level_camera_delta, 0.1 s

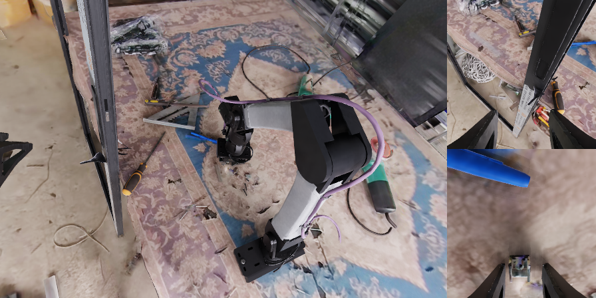R 151 661 351, 1 100 -3, 100 -1 0, 28. L -272 378 196, 29 57 77, 94 -2 -34, 39. Camera 675, 17 84 51, 98 -20 0

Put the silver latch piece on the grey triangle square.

R498502505503499501499 L500500501500501500499
